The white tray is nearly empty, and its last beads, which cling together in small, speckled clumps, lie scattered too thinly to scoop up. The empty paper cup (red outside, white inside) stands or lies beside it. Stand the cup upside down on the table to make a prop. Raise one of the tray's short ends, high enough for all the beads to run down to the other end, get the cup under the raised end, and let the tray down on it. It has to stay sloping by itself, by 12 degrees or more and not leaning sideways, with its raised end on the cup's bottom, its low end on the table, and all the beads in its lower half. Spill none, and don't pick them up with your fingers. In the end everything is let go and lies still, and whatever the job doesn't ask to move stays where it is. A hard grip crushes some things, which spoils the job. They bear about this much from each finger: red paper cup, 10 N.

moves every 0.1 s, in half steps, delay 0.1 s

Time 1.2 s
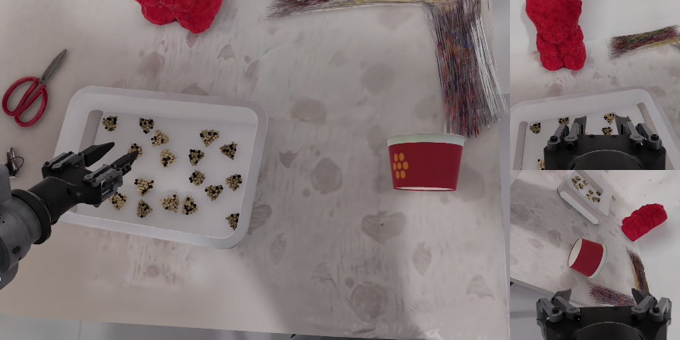C569 R562667288432554549496430571090e615642164 L415666310525572565594498467044e370604176

R398532507529446447500 L620536516491494504500
R400536507529448445500 L617540517491494504500
R402540508531448446500 L613546516491492504500
R408548507529450447500 L598554513491492504500
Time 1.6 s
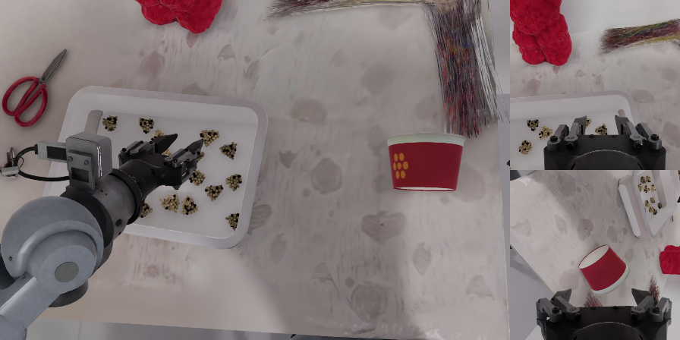C569 R543675292442571540444429543090e630625186 L437673315516577562597499476044e361603205

R421556506527454445500 L585560508491494502500
R445564506527458445500e440226770 L554556505493494503500
R438568500527456449500e404332749 L534552502493496503500
R449548488513468470500e428434658 L518538500
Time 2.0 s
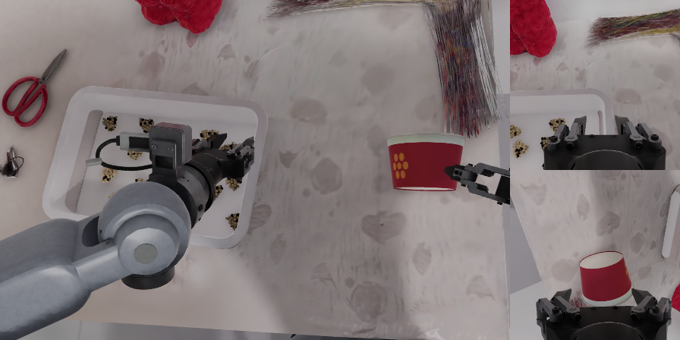C569 R531684296458580542415449511090e633580227 L451684317512580559598500481044e362605236

R476526490505486487500 L508524500498498501500e509486533
R496510501503496495500 L500512500e504484517
R497506497
hold
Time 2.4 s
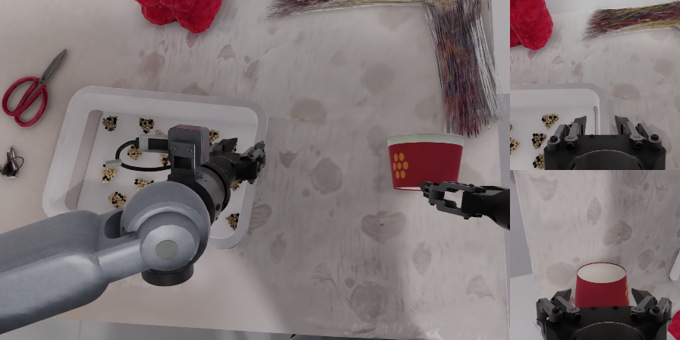C569 R526689295462583542409458500090e624572246 L453688317510581558598500482044e364605243

hold
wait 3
R495508505 L500510500
R490516508 L498520500
R484530515 L497542493
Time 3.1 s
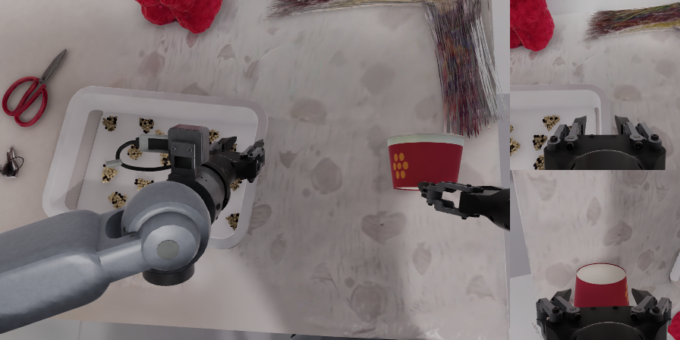C569 R525690296462582542409458500090e622573249 L453689317510580559598501482044e364605243

R479540520 L497554493
R482538516 L498552491
R487532513 L497544493e508492520
R492520508 L499528496498500500462e506486518
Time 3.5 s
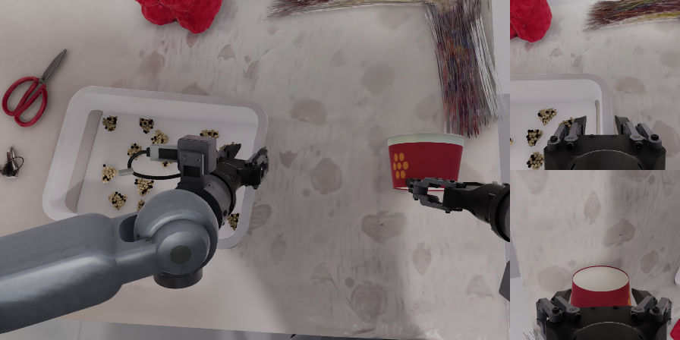C569 R521697299462583542409458500090e618576258 L453698317510580559598500482044e365606245

R497512505 L499516498498500500462
R498504501500498500494 L500506500500500500474
R500502502500498500494 L500502500500500500493
hold
